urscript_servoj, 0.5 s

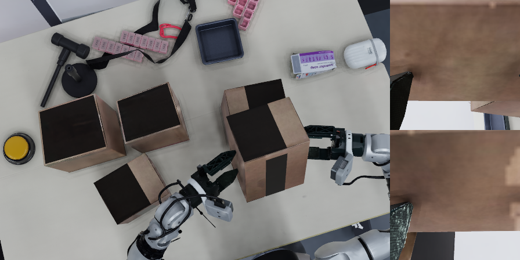R joints -22 -90 12 9 47 -57 49, 272 -164 298, 39 91 -15, 40 -2 91, 82. L joints -51 45 -10 -28 -7 6 -53, 276 -7 305, 32 -94 -15, -39 1 -92, 82. Camera 200 105 1547, 14 -5 -99, -33 -94 0
servoj([-0.3898, -1.5768, 0.2148, 0.1642, 0.8262, -0.9871, 0.8628]) # right
rq_move(0) # right
servoj([-0.8913, 0.7932, -0.1815, -0.4941, -0.1200, 0.1078, -0.9267]) # left
rq_move(0) # left

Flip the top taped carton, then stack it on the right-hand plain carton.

servoj([-0.2404, -1.4166, 0.2930, 0.1260, 0.9304, -1.1702, 1.0523]) # right
servoj([-0.5283, 0.7503, -0.1555, -0.5018, -0.2305, -0.1980, -0.9514]) # left
